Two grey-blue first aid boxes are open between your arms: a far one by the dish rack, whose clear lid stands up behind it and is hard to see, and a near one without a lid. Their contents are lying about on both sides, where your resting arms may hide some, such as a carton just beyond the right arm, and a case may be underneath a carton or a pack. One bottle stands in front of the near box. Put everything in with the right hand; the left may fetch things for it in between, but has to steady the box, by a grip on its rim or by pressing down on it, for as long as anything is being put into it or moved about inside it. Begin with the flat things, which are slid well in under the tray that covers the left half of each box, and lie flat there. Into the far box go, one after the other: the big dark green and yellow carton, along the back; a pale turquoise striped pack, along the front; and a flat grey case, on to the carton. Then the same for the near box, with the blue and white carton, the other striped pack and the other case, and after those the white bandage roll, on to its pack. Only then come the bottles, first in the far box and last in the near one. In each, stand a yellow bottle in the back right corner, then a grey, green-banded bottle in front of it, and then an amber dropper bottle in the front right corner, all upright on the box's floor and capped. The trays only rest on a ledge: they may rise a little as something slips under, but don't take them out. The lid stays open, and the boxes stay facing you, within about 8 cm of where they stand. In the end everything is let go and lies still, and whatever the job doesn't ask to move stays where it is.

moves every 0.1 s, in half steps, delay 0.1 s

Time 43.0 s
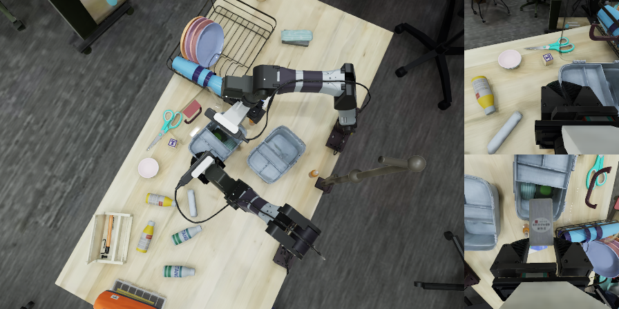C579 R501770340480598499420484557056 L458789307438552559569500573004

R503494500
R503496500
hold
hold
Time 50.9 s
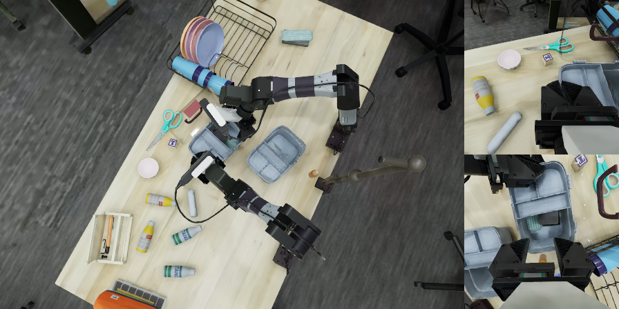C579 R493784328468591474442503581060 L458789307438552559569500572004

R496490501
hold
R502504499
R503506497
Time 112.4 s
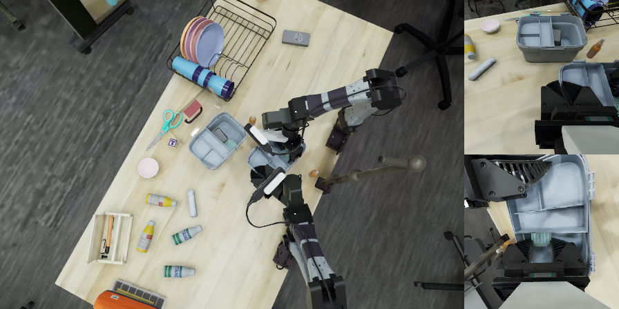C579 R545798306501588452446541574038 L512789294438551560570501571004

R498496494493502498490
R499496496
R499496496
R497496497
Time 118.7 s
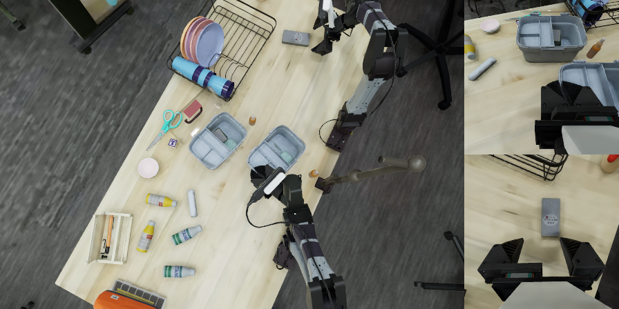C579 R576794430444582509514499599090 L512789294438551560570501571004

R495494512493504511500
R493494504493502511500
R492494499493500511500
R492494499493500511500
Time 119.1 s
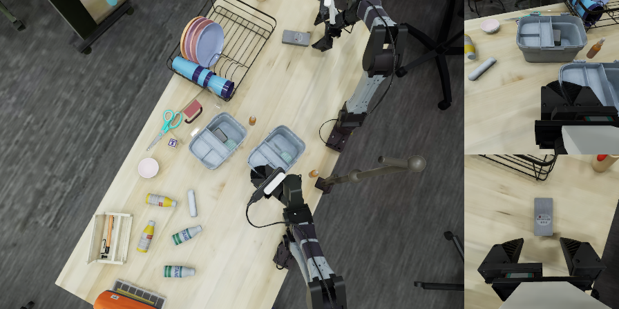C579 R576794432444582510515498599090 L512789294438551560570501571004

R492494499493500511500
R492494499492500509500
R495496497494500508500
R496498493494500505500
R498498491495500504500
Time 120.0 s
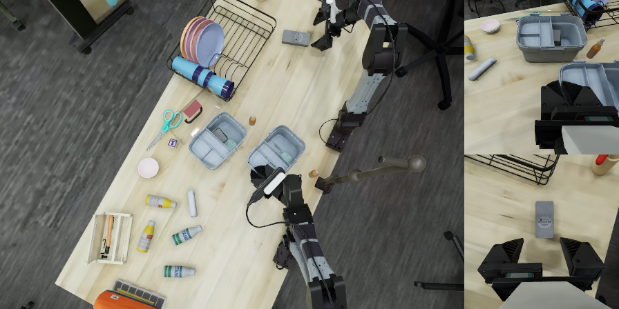C579 R575793431440580507515502599090 L512789294438551560570501571004

hold
hold
R496510514504502499500
R492518525507504499500
R485538531507506499500
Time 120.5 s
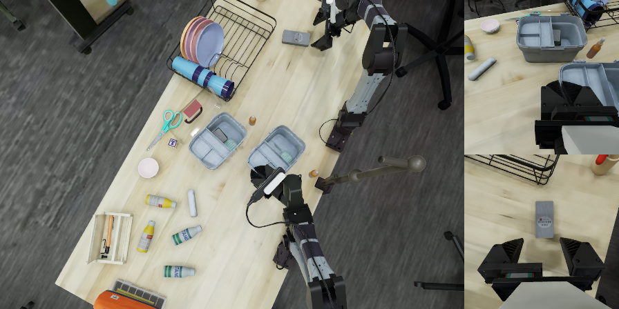C579 R575793432440579508515502599090 L512789294438551560570501571004

R479556531507506499500
R476572518
R477578504499502498500
R488564495497500497500
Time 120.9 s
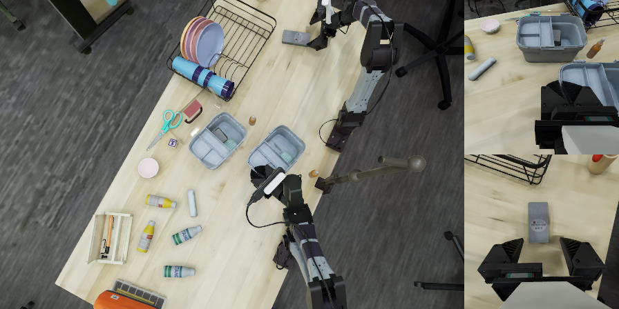C579 R573801436439579511517500598090 L512789294438551560570501571004

R495548491497500497500
R498530491
R499520493
R499516493
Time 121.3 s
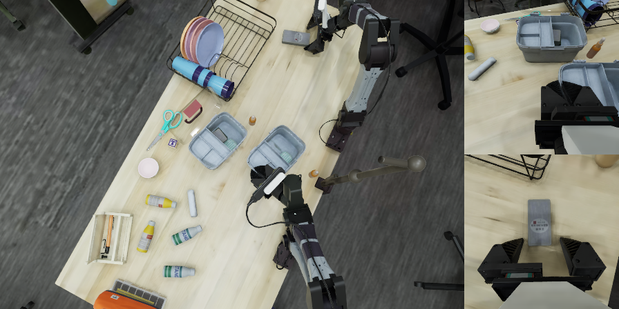C579 R572806435439579510517501599090 L512789294438551560570501571004

R499516493
R499516490
R499516490
R499514490
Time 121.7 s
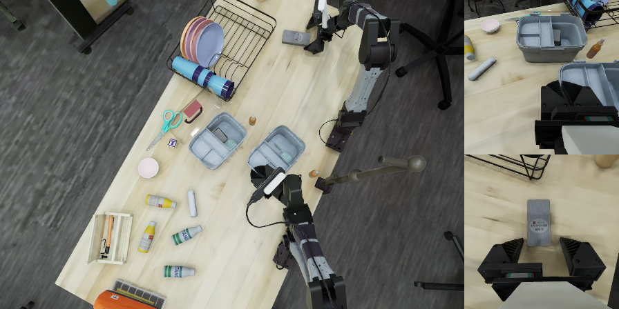C579 R571807435439579510517501599090 L512789294438551560570501571004

R502510496
R503506500
R503504500
hold
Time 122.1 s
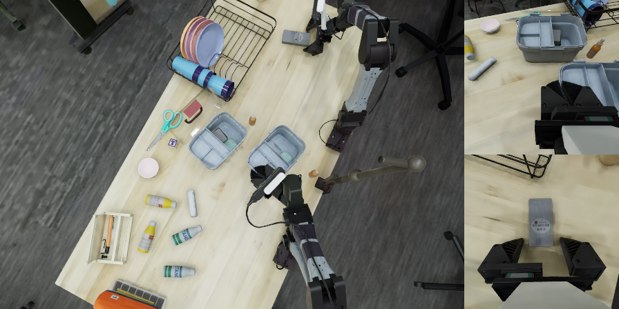C579 R571808435440580510517501599090 L512789294438551560570501571004

hold
hold
hold
hold
R500498500498500501460
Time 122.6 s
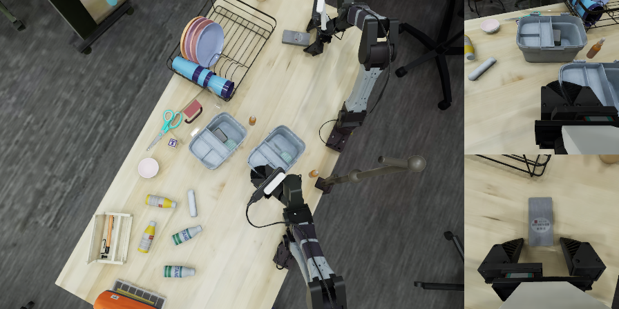C579 R571808434441580509517501598090 L512789294438551560570501571004

R500498500498500501460
R500498500498500501460
R500498500500500500460
R500498500500500500460
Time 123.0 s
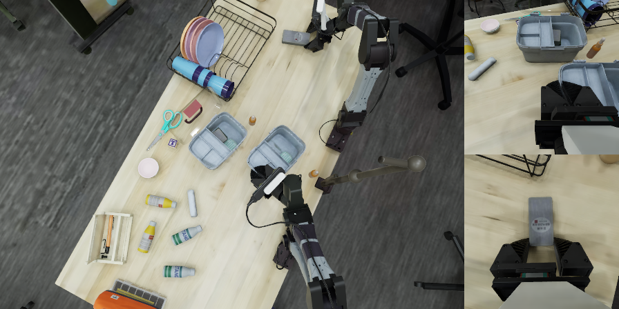C579 R571808434441580509517501598056 L512789294438551560570501571004

R500498500500500500460
R499484472489494496490
R502468443481490493490
R500440408477478485490
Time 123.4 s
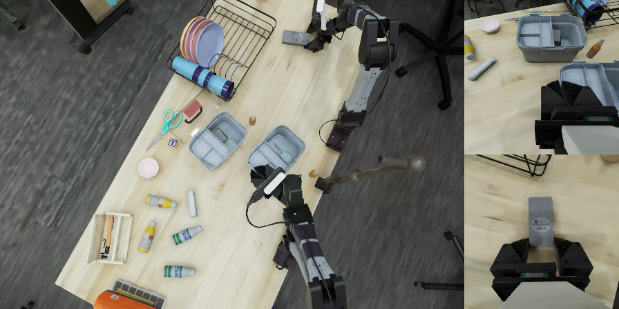C579 R572808433441580507517504598056 L512789294438551560570501571004

R499412385480468477490
R495390362488460474490
R493374359495456473490
R493380351498456473490
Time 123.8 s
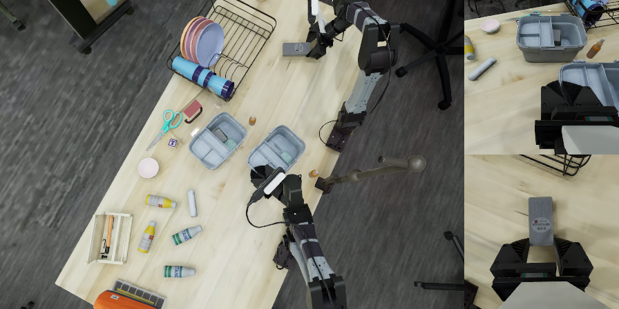C579 R570799417450586490504514599056 L512789294438551560570501571004

R495396341495458470490
R497410334497460469490
R501422328497464466490
R505430325500468466490
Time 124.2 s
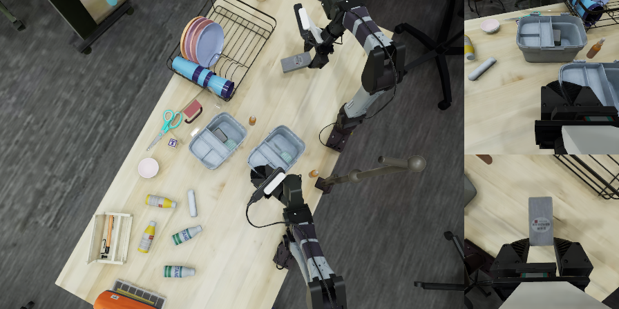C579 R565783395465592481482513598056 L512789294438551560570501571004

R509434329503472463490
R509442335508476467490
R508448340514480467490
R507458352518482472490
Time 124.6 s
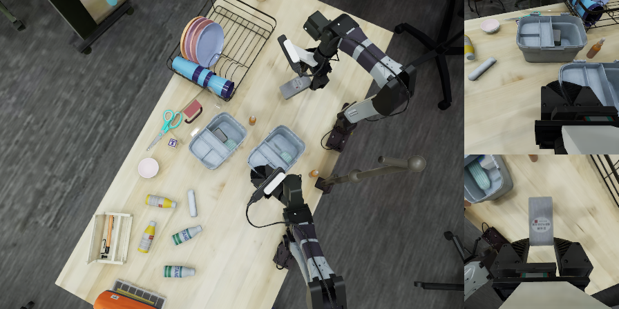C579 R561772368483596480462512592056 L512789294438551560570501571004

R505464364522484476490
R498474384524484485490
R488478400527484495490
R484488419525486505490
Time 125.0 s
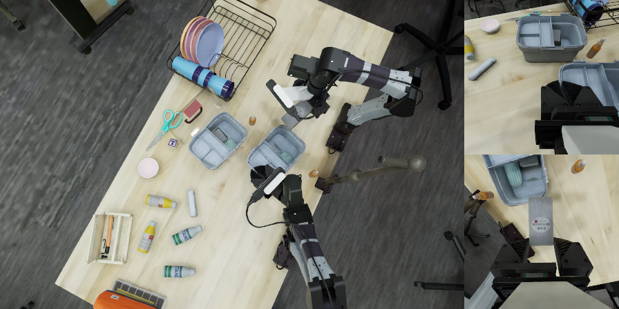C579 R559769342499599486443510581056 L512789294438551560570501571004

R480498433522486510490
R485502458516490510490
R491506471511492507490
R495506491507498505490
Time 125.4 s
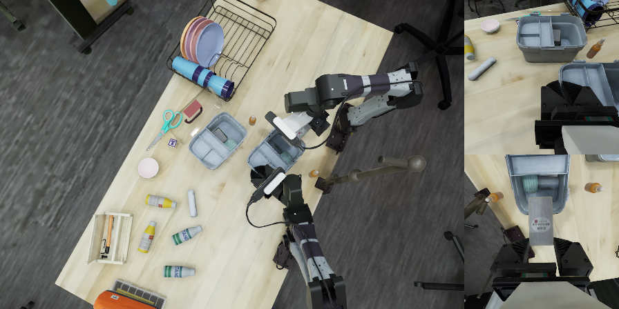C579 R558769328500600495432504573056 L512789294438551560570501571004

R494506502505500503490
R494502508505502506490
R494500508504502507490
R494498508504502507490
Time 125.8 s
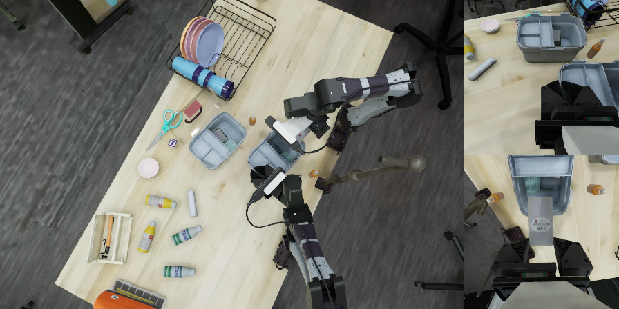C579 R558770327501600496431504573056 L512789294438551560570501571004

R494498505504500507490
R494496505502500506490
R495496504
R498496501
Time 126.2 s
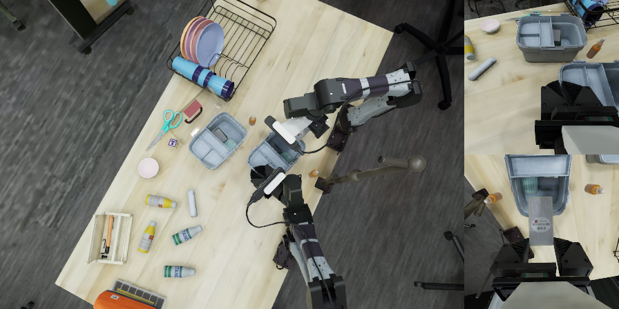C579 R558770328500600497432502573056 L512789294438551560570501571004

hold
hold
hold
hold
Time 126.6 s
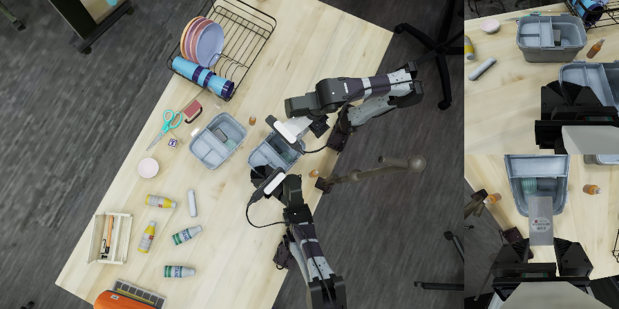C579 R557770328498600497432501573056 L512789294438551560570501571004

hold
R493506498503502500490
R485514495506504500490
R478526487507502496490
R475536480508502493490
R471544475505502493490
R469544474
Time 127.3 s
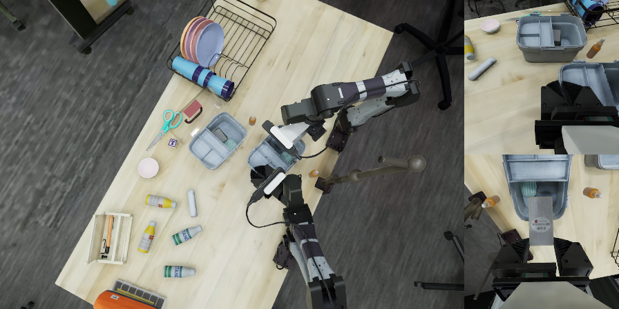C579 R555773326500600500431500572056 L512789294438551560570501571004

R468544472495502504490
R465544472491502508490
R464544470482504516490
R462542464476504521490
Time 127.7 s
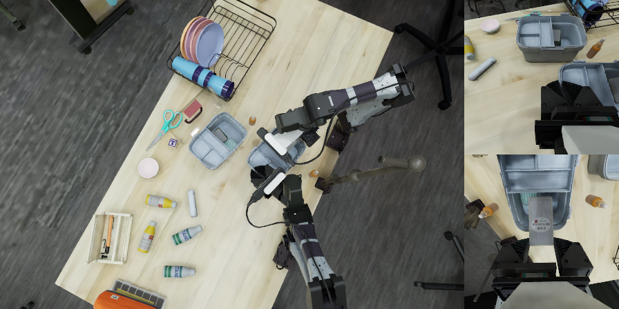C579 R552780323499600500431500573056 L512789294438551560570501571004

R462538464471504528490
R459528467466504534490
R456520470466506540490
R450516469468506543490
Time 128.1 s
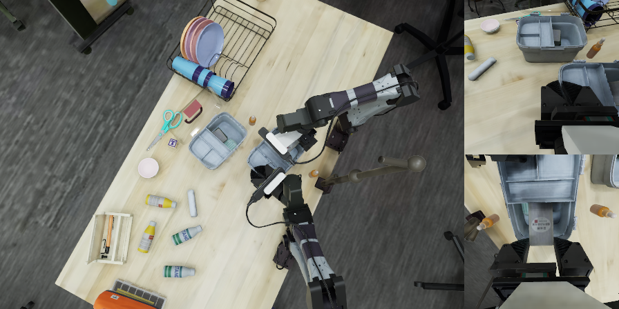C579 R550788320490599489433501574056 L512789294438551560570501571004

R446514467471504546490
R440510470472504547490
R431504472478506551490
R424498473482508552490
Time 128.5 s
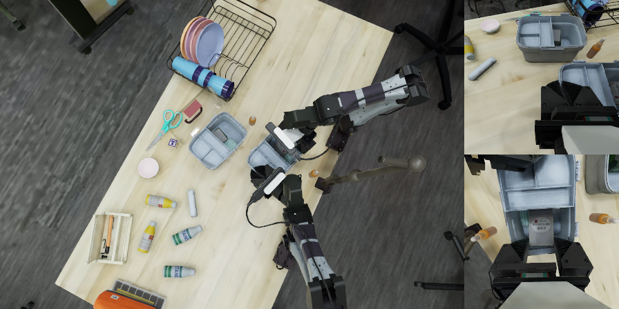C579 R547794317470593478435497576056 L512789294438551560570501571004

R424496473489508549490
R425494474495510546490
R427490476500508543490
R431490480503510540490
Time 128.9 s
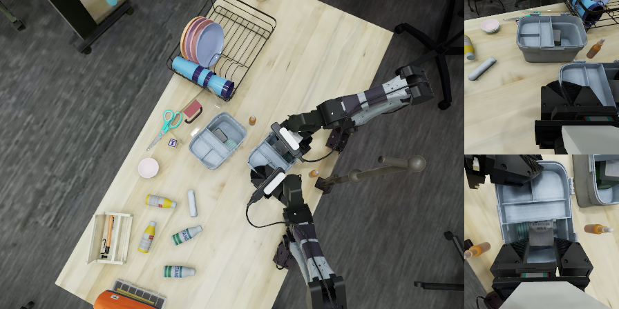C579 R541796314455586476438489577056 L512789294438551560570501571004

R452496483502506527490
R470502481502502517490
R478500487501502510490
R482498492498502507490
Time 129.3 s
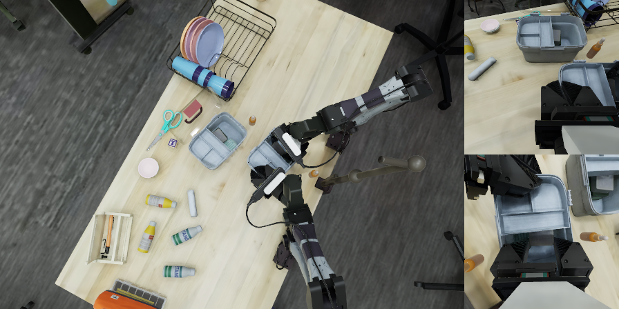C579 R537797311446581478440480577056 L512789294438551560570501571004

R486498496
R488498495
R488498495
R488498495
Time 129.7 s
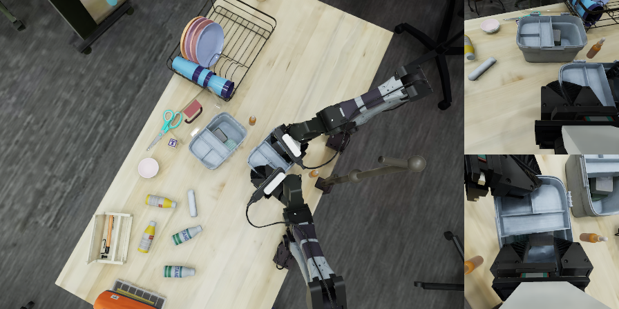C579 R537798311445581479440480578056 L512789294438551560570501571004

R489496496
R492496497
R493496498
R496496498
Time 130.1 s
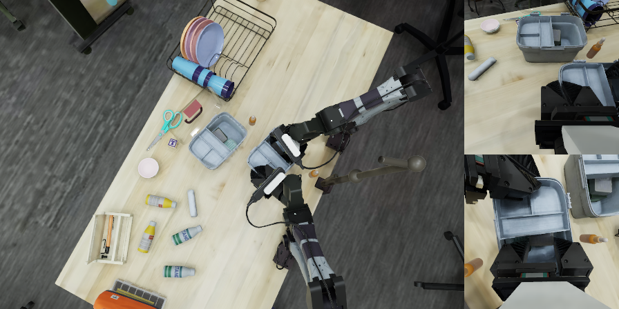C579 R536798311444580478441480578056 L512789294438551560570501571004

R496496498
hold
hold
hold
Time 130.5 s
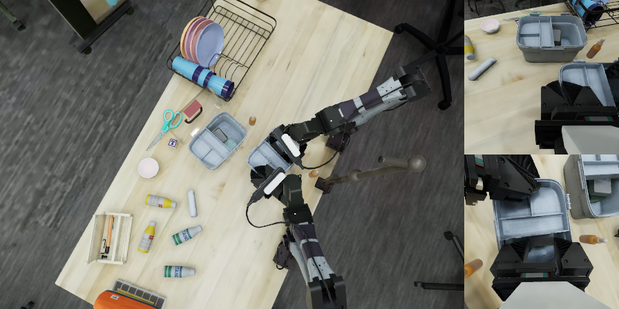C579 R535797311444580478441480578056 L512789294438551560570501571004

hold
R500498500501500502514
R500498500501500502505
hold
R504502499500498497495
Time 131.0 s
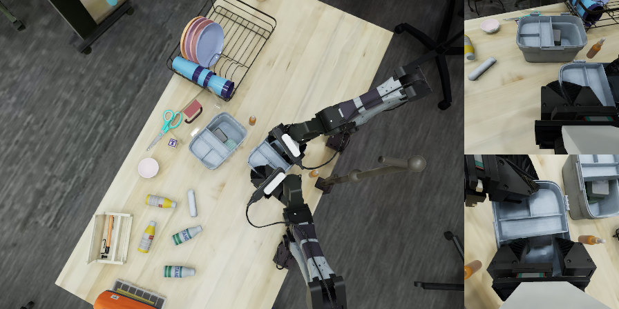C579 R535797310443579478441479578061 L512789294438551560570501571004

R504502502
R504502502
R504502502
R504502502
hold
R525502505501500486500
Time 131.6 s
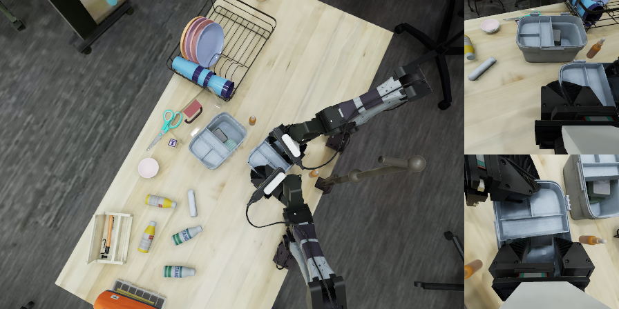C579 R535797310444580478441480578060 L512789294438551560570501571004

R546502511500502476500
R573482514497506460500
R595464516493508448500
R594446512487510451500
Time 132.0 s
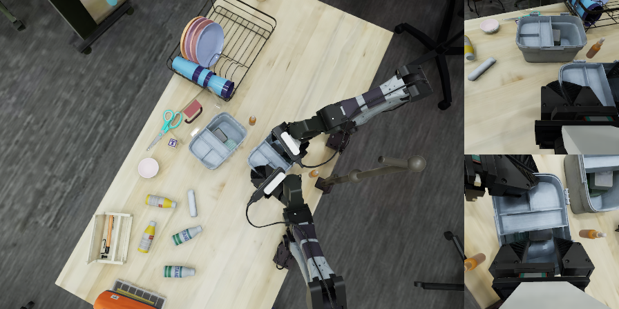C579 R540794312453586479440486579060 L512789294439551560570501571004

R581438512485512458500
R552450511489512472500
R526460506493510485500
R515480503495506491500
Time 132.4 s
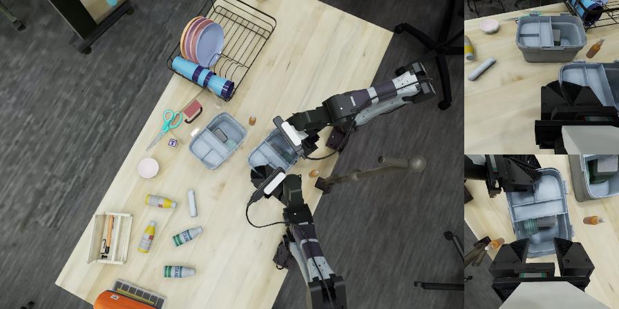C579 R547784314462589476444498583060 L512789294439551560570501571004

R510490502498504494500
R507494502
R503492500
R499490498
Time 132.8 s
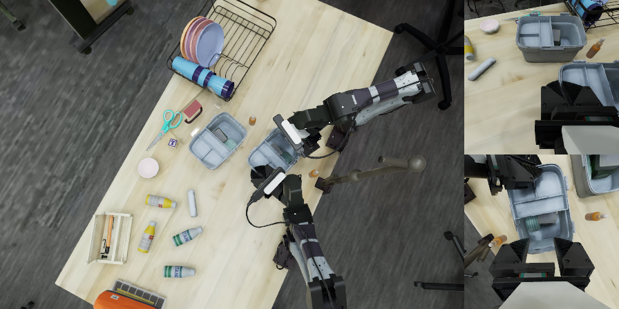C579 R548784314465590476444500583060 L512789294439551560570501571004

R499490498
R497490500
R499494498
hold
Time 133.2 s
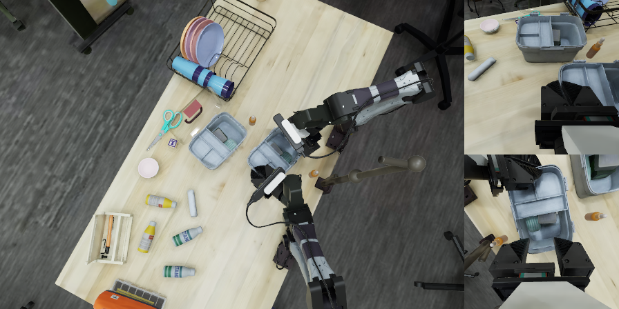C579 R548783314464590476445501583060 L512789294439551560570501571004

hold
hold
R513498512500496494500 L499500498500500500535
R526494525501492489500 L499500498500500500535
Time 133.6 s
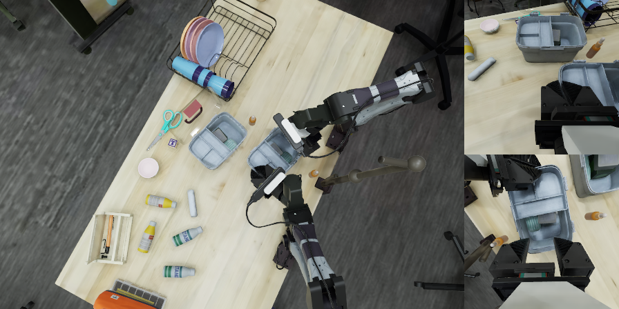C579 R548783314465590476445501584060 L512789294438551560570502571009

R530486551501490489500 L505500493495502497524
R532480565499486493500 L511502488489504491500
R532484586497486497500 L511474491491504492500
R529490596493484501500 L510446499495504491500
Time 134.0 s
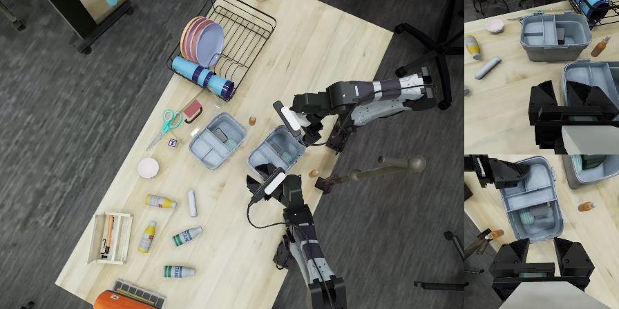C579 R550779324467591476449504586060 L511789292436552557569506572038

R529500607492486507500 L508442506488518495500
R526504610491488511500 L505454503476530497500
R524510617490490516500 L487492485451544495500
R519510623491494523500 L474520472434556493500
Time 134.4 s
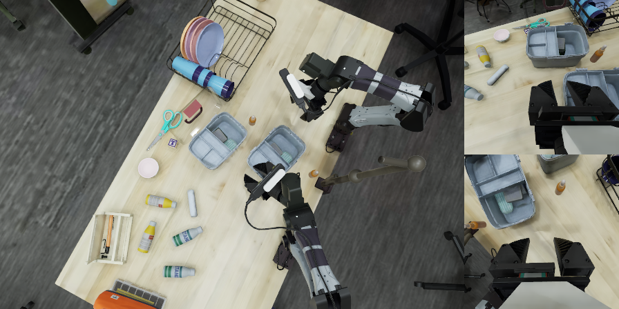C579 R553779348462590477458505591060 L508779291436554555570511570038

R517512628492500528500 L456538458425562483500
R517512625495504531500 L454546455424568473500
R515510613499506530500 L452544457438574461500
R512508603501508528500 L452536462454580452500
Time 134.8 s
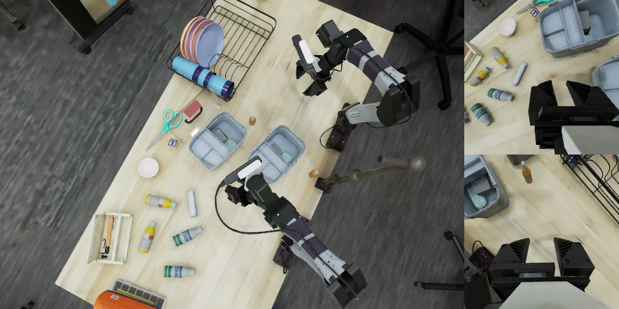C579 R558781373451585480470505595060 L492783280447577536580531552038

R508504583501504526500 L443530467480578449500
R506504569500504521500 L438526474501576446500
R502504543497502515500 L434522475522562455500
R501504523495500510500 L432516479534546463500
